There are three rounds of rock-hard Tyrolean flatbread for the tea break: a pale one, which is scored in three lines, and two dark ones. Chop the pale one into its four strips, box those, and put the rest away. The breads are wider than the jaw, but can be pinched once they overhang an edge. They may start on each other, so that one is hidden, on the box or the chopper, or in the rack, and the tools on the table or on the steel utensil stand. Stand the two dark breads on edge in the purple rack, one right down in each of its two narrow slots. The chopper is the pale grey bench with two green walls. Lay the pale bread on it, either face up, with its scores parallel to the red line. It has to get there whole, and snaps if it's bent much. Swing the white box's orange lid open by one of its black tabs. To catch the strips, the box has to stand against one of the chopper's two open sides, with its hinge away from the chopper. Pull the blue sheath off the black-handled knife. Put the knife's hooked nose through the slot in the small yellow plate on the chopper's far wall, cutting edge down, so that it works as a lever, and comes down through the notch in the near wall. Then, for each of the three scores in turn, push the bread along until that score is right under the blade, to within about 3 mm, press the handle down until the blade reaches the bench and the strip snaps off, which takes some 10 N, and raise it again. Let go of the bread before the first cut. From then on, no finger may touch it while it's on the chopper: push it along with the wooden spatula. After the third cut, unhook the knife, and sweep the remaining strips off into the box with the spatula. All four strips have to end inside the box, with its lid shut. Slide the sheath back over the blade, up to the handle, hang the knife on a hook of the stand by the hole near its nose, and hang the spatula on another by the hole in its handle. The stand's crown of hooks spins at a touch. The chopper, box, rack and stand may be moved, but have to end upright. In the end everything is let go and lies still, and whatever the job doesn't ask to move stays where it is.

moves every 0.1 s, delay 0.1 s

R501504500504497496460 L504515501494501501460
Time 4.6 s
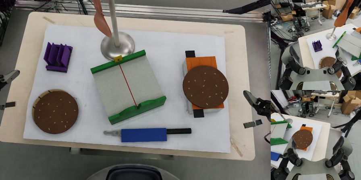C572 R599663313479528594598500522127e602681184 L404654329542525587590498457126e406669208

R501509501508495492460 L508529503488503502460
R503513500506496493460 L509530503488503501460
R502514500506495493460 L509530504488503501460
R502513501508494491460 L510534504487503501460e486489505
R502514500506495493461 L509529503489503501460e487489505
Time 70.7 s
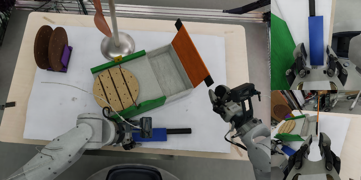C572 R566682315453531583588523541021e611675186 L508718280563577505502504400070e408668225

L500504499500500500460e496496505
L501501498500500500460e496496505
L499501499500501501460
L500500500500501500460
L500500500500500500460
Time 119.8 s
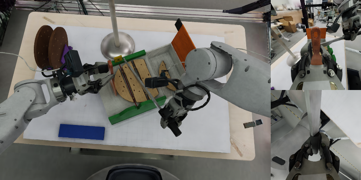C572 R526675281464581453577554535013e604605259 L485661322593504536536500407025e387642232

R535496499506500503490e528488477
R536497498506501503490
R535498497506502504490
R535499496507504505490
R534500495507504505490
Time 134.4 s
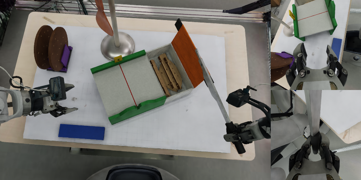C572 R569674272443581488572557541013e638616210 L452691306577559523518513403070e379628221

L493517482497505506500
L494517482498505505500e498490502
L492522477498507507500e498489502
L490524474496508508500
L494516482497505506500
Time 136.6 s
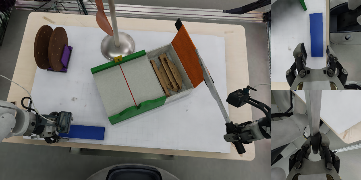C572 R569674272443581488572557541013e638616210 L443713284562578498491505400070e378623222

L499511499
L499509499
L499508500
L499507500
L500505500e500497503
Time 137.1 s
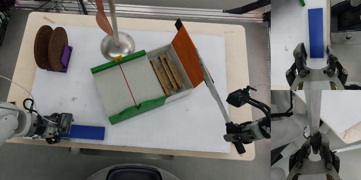C572 R569674272443581488572557541013e638616210 L442717283562578498491504400070e378626222

L500504500e500496504
L499504500
L499503501500499500460
L500501501500499500460
L500500500501499500460
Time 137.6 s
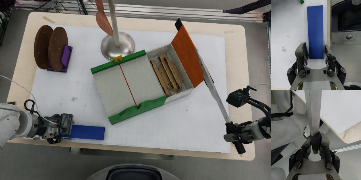C572 R569674272443581488572557541013e638616210 L442719283562578498492504400055e378626223

L500500500501500500460
L500501499500500500460
L500501500500500500460
L499500500
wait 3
R487502493500495499490 L499496506505502498490
R474504487499490497490 L499492512511504496490
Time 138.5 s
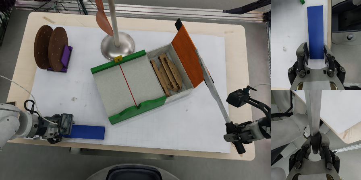C572 R569674272443581487571557541013e638615211 L442719284563578500491507401052e378625223

R472505485498489497490 L497492512510503496490
R473505485498490497490 L497492512510503496490
R470506484498489496490 L498491515512503496490
R472504485498489496490 L498492513511503496490
R473504486498489496490 L497491513511503496490
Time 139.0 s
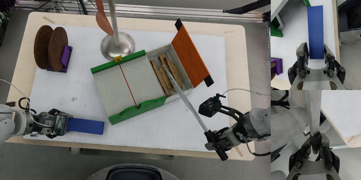C572 R555677265451583475566554552013e634609222 L442715290569571510486527405052e378624222

R470505485498488496490 L497490514512504496490
R473505485498489497490 L497491513510503496490
R473505486499490497490 L498490514511503496490
R470505485499489497490 L499488515513504495490
R472504485498489497490 L499489513511503496490
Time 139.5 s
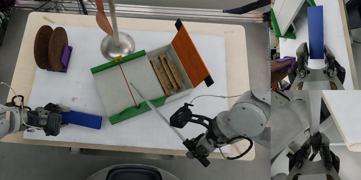C572 R540679259461585465558552562013e626603237 L441710297576563519482547414052e378624222

R473504486498489496490 L498487514511502496490
R470505486499488496490 L499482515512503495490
R472504487499490497490 L499484514511503496490
R485502494499495499490 L499479517513503495490
R496500500 L500471520516503494490
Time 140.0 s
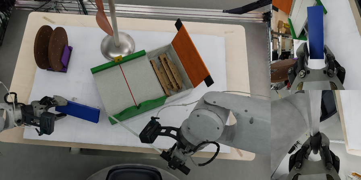C572 R527681252473586456549551571013e612599252 L441703303582551526482565426052e378625223

L499480515510502496490
L499480513510502496490
L500473516515503494490
L500480512511502496490
L500485510511502497490
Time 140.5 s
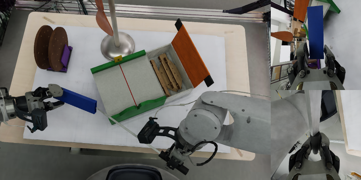C572 R527682252474586456549551571013e611599252 L440691310587537532486581443052e379626224

L501481510515503495490
L501486509510502496490
L501489506510502496490
L503486506516503495490
L501492504510502497490
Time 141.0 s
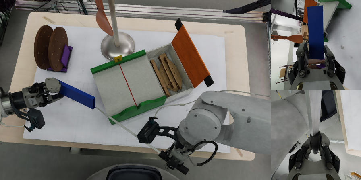C572 R527681252473586456549551571013e611599252 L441684314591523534490592463052e380629225

Re497495500 L502494502510502496490
Re497494500 L503491503515503495490
L503492503516503495490
L502492503514503495490
L501493502511502496490
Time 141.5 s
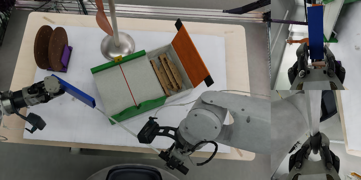C572 R527681252473586456548552571013e611598252 L443680315594507532497599487052e382635227

L502493503511502496490
L502491503513503495490
L502492504512502496490
L500495504506500498490
L499497502
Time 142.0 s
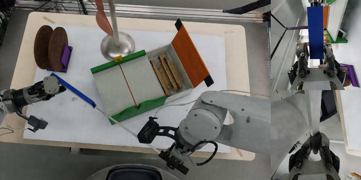C572 R527681252473586456548551571013e611598252 L444677315596495528503600506052e386641229

L500498501
L500498501
L500498501
L500498501
L500498501
L500498501
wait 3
R498500504498500501490 L500498500
R497499507497500502490 L500497500
R498500506 L500498500
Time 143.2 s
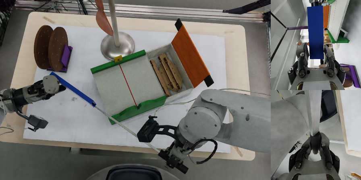C572 R526681253472585455548553570013e610598253 L444676315596494528504600507052e386641229

R498500503 L501500499
R497499501 L502500498
R496499502 L503501497
R496500502 L503501496
R495500503 L504502496
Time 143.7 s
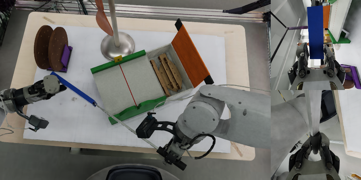C572 R525681255472584454548554569013e609599254 L445675315596494528504600507052e385641229

R494499503 L504503496
R496499502 L503503497
L501502498
L500502498
L500502499
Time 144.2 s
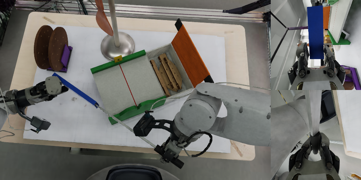C572 R523681256472584454548554569013e607599255 L446675314596494528504600507052e385640228

L500502499
hold
L499502499
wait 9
R495499503 L506501496
R490498507 L511502493
R484498511 L516501489
R480499514 L519500487
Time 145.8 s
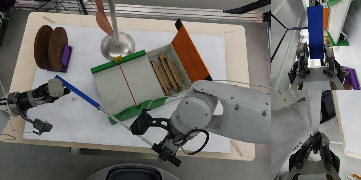C572 R520681258472584454548554569013e604599257 L449677312596495528504600507052e384640227

R478500515 L522499484
R477501516 L523499484
R476501516 L524499483
R478500515 L522499484
R486500510 L515499489
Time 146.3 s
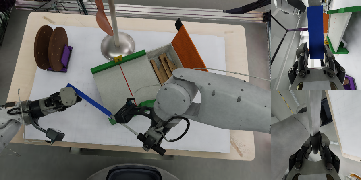C572 R509681265472584454548554569013e594600263 L459677305596495528503600507052e382637223

R488500508 L512499492e500504494
R488500508 L512499492e500504493
R488500509 L512498493
R494500505 L507498496
R495500504 L505498497
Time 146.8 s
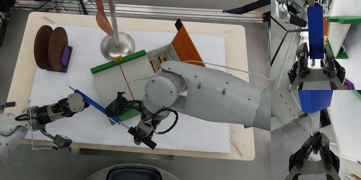C572 R504681269472584454548554569013e587601266 L465677300596495528504600507052e382637221

R494500504e490495501 L506499497
R493500505e488494501 L507499496
R496500505 L506499497
R496500504 L505499497
R496500504 L505499497
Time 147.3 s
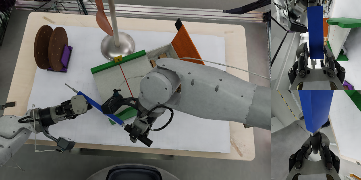C572 R501680271472584454548554569013e584600266 L467677299596495528504600507052e381637220

R497501502 L504499498
R498501502 L503500498e501505496
R499500501 L502500499e501505496
Re496496500 L501499500
Re496496500 L501498500
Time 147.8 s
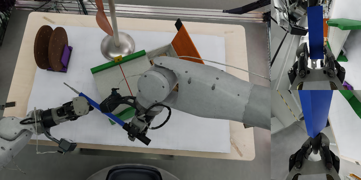C572 R500681272472584454548554569013e582600267 L468677298596495528503600507052e382638219

L501499500
hold
hold
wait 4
L501499500500500500521
L501499500500500500521
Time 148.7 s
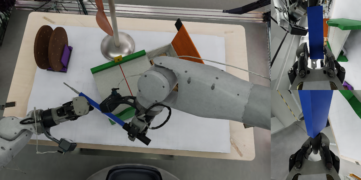C572 R500681272472584454548554569013e581599267 L468677298596495528504600507053e382638219

L501499500500500500518
hold
hold
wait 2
L485501497
L470502493499500500500
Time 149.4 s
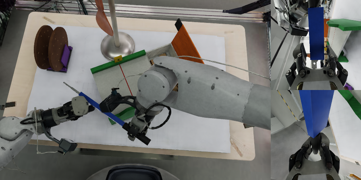C572 R499681272472584454548554569013e582599267 L468676297596494528504600507071e381637219

L464504492
R501499508505504503490 L480498504493498498500
R503498515512508506490 L496492516487497496500
R506497518514509506490 L503486520487498495500
R506497516514508506490 L504484521487498494500e503506503
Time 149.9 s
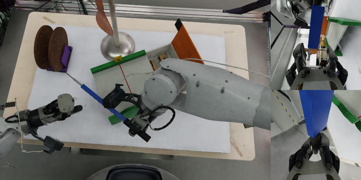C572 R500680277464587466550549572013e587597265 L459675300595495531508599493071e380633218

R505498516514509507490 L505485522486498494500e503507503
R506497516514509507490 L505485522487498494500
R506497516514509506490 L504485522487498494500
R506497517514509506490 L504485523486497494500
R507498520515509507490 L504485523486497495500
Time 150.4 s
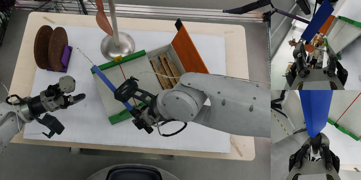C572 R502679287451587496557535574013e599594259 L461668311593494537518593467071e381636221

R508498523515509507490 L504484522487498495500
R509497528514509506490 L504484522487498494500
R509497532514509506490e518516494 L504485522486497494500
R510497534513509506490e517519496 L503487521488497495500
R508498532511508506490 L504487519489498496500
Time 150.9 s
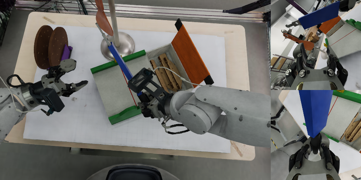C572 R506677302444578528566522572013e608598254 L463661322591496542529578445072e382637225

R506498526509506504490 L503490515491498497500
R508499529509506504490 L502489514493498497500
R510498534510507504490 L502490514491498496500
R512499536510507504490 L502489515491498496500
R509500536510507504490e503519502 L502490515491498496500
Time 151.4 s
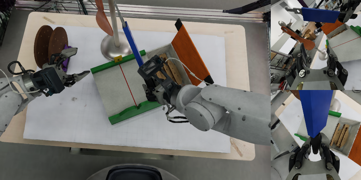C572 R510676318442566548572514568013e611603254 L465657330589499546535565433072e384638228

R507501537510507504490e501522504 L502490516491498496500
R505500535509507504490 L502490515491499496500
R503501536510507504490 L502489516491499496500
R499502536511506504490 L502489517491498496500
R498504533510506504490 L502489516491498497500
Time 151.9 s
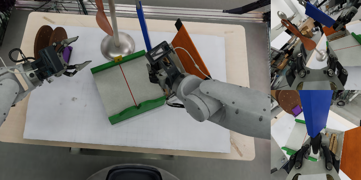C572 R513676336445551566579507561013e609612257 L466652337588502548541549423072e386639232

R495504534510506504490e487525510 L502490515491498497500
R492505535510507504490e483529511 L502489515491498496500
R492506534509507505490 L502490515491498496500
R490508533510506504490 L502490515491498496500
R489508534510506504490 L502490515491498496500
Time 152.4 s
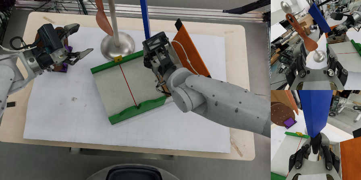C572 R510678354450534579585502553013e601623262 L468648345586505550546532417072e389640237

R487509533510506504490 L503490515491498497500
R493506520506504502490 L502494510495499498500
R494506518505504502490 L502494509496499498500
R493503523507505503490 L501495510493499498500
R490505522507504503490e474525501 L502493510494499498500
